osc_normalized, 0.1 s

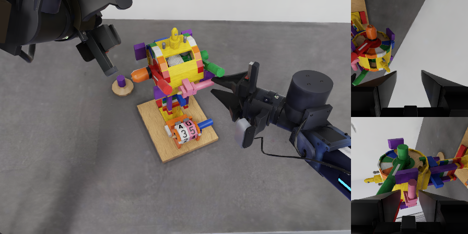R 353 -99 249, 56 80 -22, -22 -11 -97, 29. L 348 108 427, 77 -18 -62, 61 49 62, 39. Camera 8 -2 700, 51 -2 -86, 0 -100 2

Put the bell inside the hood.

[-0.015, -0.023, 0.007, 0.000, 0.000, 0.000, 0.29, -0.011, 0.064, 0.066, -0.009, -0.058, 0.008, 0.10]
